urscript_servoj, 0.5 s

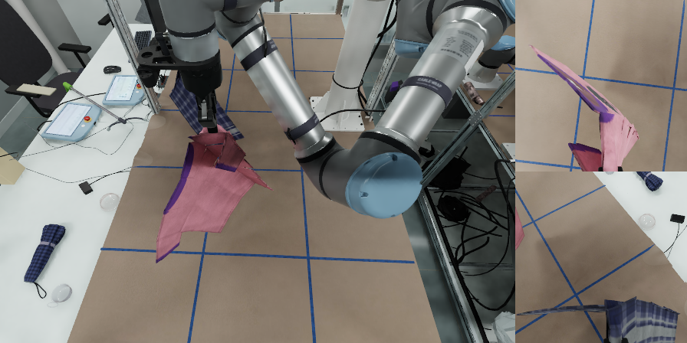R joints 48 10 48 -91 120 7, 641 234 521, 19 28 -94, 83 -56 0, 12. L joints -110 -125 -109 -18 -133 20, 497 700 587, 0 0 -100, 10 -99 0, 12. Camera 379 1116 1001, 3 -58 -81, -100 -3 -1
servoj([0.8375, 0.1817, 0.8380, -1.5964, 2.1024, 0.1185]) # right
rq_move(221) # right
servoj([-1.9121, -2.1782, -1.9090, -0.3141, -2.3270, 0.3449]) # left
rq_move(221) # left

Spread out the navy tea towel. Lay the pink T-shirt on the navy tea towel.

servoj([0.7177, -0.3634, 1.5487, -1.7862, 2.0373, 0.0641]) # right
rq_move(254) # right
rq_move(255) # left
